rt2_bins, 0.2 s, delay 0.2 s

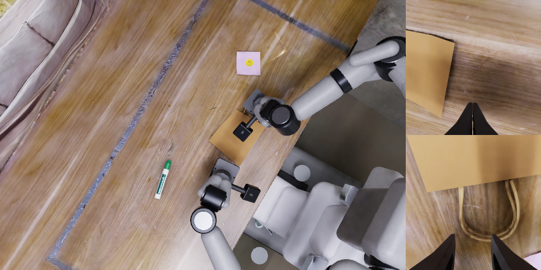R 392 -138 60, -2 -14 -99, 98 -19 1, 29. L 397 82 78, 1 -28 -96, -7 96 -28, 1. Camera 435 149 1375, 6 -10 -99, -87 -50 0

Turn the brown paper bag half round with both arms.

0 130 129 127 128 128 128 185 130 125 127 126 128 129 255
